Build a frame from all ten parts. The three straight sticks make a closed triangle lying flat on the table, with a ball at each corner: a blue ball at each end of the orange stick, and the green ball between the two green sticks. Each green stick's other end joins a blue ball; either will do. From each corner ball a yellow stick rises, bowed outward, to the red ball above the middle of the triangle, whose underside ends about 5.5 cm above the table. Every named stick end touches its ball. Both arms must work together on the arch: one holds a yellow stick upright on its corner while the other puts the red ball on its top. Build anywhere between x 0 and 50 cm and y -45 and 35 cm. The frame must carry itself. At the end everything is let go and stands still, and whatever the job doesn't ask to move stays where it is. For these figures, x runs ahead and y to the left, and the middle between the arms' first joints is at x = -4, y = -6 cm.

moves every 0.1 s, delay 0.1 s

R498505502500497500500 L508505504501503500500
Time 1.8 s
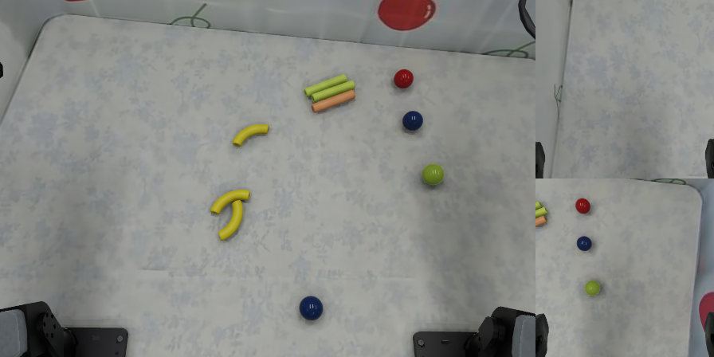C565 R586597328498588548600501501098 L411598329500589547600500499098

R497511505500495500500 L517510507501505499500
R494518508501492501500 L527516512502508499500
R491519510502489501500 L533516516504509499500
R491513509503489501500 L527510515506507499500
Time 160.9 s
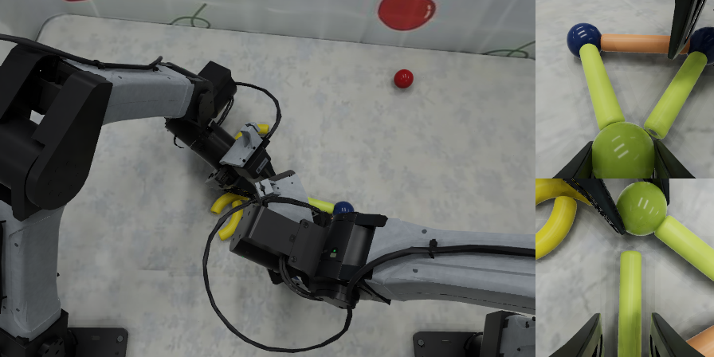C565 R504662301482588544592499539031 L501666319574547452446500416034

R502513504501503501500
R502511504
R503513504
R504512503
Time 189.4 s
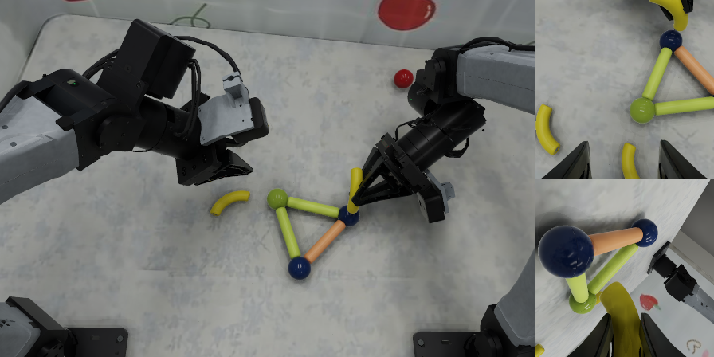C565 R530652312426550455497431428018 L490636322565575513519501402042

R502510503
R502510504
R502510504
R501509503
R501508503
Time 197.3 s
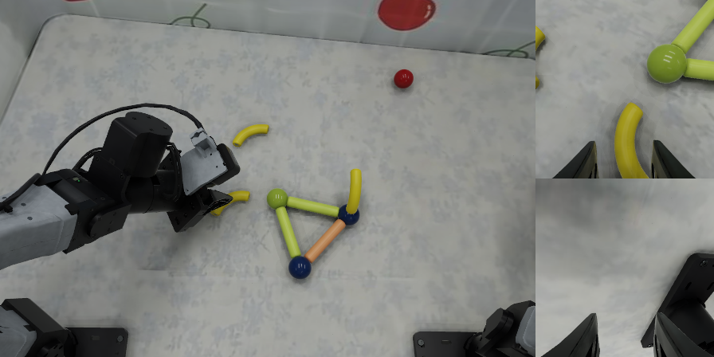C565 R599652293483594469526474407036 L481659318562572531545500411034

R508490493504496498500
R508490493505496497500
R506490494504497497500
R502490495504497498500
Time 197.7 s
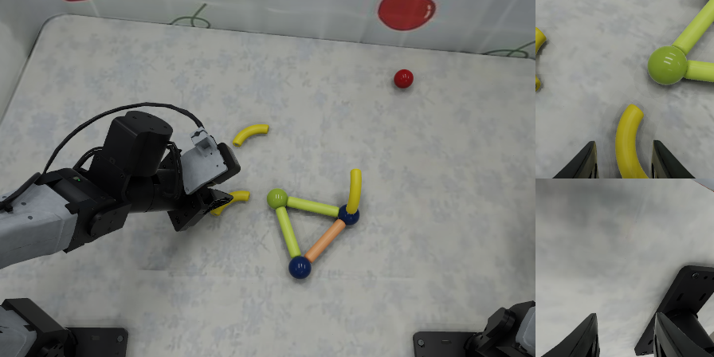C565 R603651291486595471528476407036 L481658319562572532545500411034

R500491496503498499500
R499491497
R499491497
R498491497
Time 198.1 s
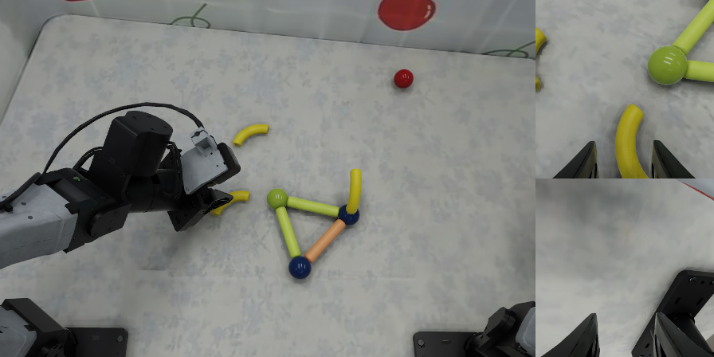C565 R603651291486595471529476407036 L481658319562572532545500411034

R498492497
R498494497
R498497497
R498498498
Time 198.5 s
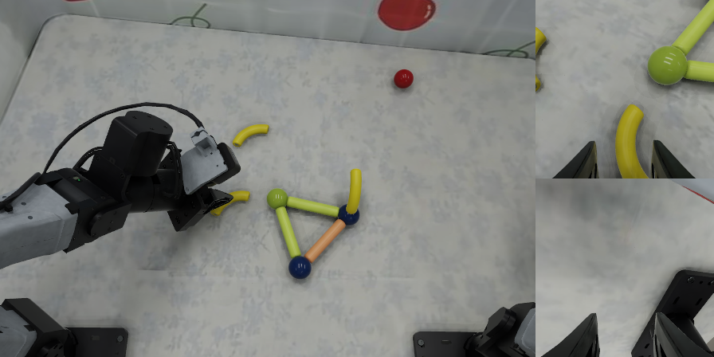C565 R603650291487596474530478407036 L481658319562572532545500411034

R499498499
hold
hold
R501499502
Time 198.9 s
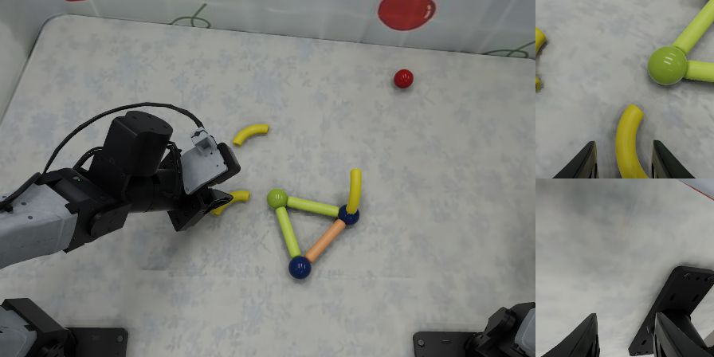C565 R602649290487595473530477407036 L481658319562572532545500411034

R501499502
R501499502
hold
hold
hold
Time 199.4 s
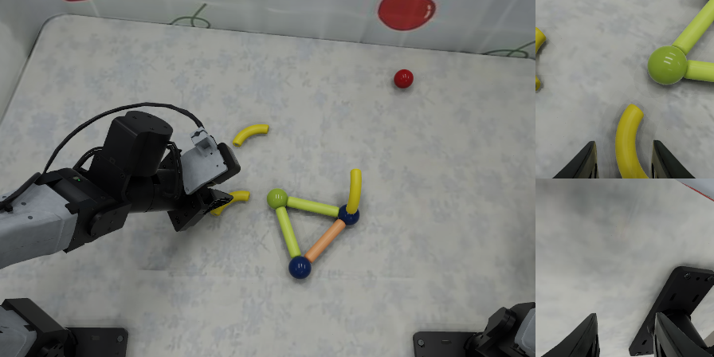C565 R603649290487595473530478407036 L481658319562572531545500411034

hold
L503507501
L505514502
L505512502
L507510502
L507509502503499498500
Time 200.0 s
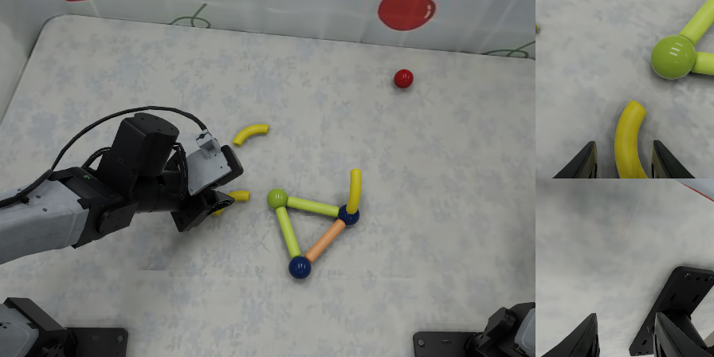C565 R603649290487595473530478407036 L481662319561573530545499411034

L506513502
L503512500
L502509500
L503508500
